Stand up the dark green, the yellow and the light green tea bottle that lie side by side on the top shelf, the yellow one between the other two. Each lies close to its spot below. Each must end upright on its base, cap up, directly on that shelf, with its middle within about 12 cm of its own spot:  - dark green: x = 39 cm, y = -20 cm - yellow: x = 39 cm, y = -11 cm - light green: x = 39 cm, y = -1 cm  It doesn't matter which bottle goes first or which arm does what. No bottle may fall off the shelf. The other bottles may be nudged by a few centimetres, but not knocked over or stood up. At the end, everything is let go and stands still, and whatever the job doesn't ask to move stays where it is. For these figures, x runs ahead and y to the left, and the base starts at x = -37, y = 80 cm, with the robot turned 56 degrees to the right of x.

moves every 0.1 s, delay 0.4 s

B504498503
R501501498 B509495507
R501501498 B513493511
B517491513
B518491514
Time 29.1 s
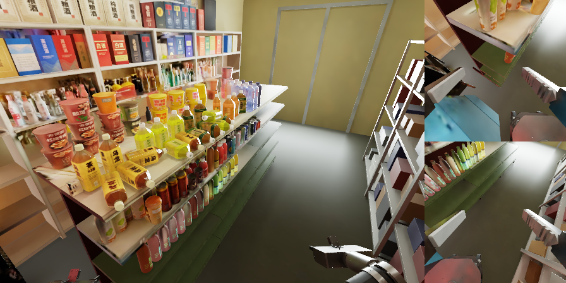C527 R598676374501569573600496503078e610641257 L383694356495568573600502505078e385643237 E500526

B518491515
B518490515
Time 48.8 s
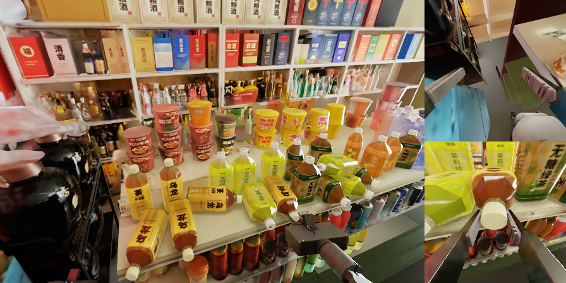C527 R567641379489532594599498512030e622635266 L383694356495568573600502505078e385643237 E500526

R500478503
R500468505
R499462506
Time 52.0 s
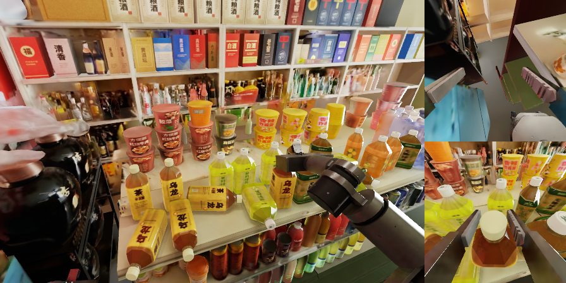C527 R563600410490544589599498512040e606608306 L383694356495568573600502505078e385643237 E500526

R501500487500500500511
R502499475500500500511
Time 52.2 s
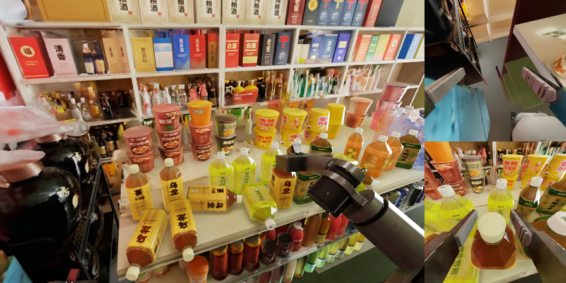C527 R563600410490544589599498512044e606608306 L383694356495568573600502505078e385643237 E500526

R502503466
R501505459
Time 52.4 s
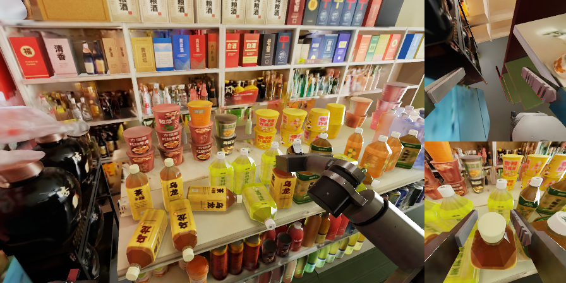C527 R563600410490544589599498512044e606608305 L383694356495568573600502505078e385643237 E500526

R495514458501499500500
R490522460502499500500e496532470
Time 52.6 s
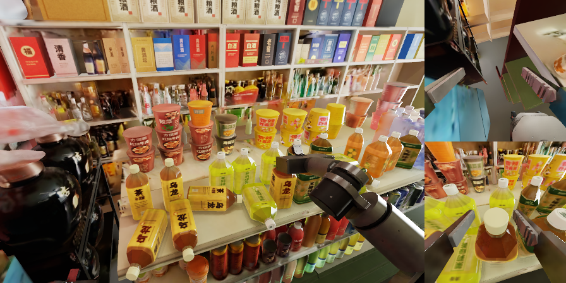C527 R562599406489544589599499513053e606610304 L383694356495568573600502505078e385643237 E500526

R485530463503500500500e493534463
R480535465504499501500
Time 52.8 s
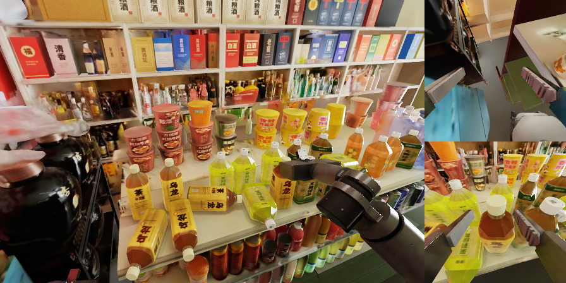C527 R563600398489544589599499513055e608613301 L383694356495568573600502505078e385643237 E500526

R480537466504499500500
R480538466503499500500
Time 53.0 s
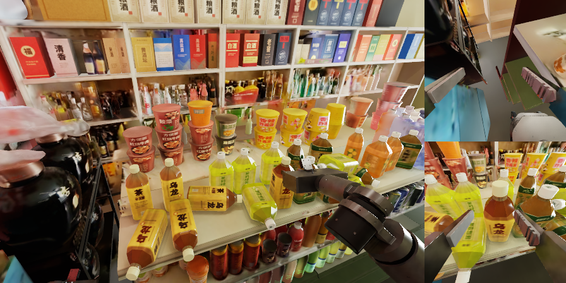C527 R562603389489542590599499513055e608619296 L383694356495568573600502505078e385643237 E500526

R480537467503499500500
R481536468503499500500
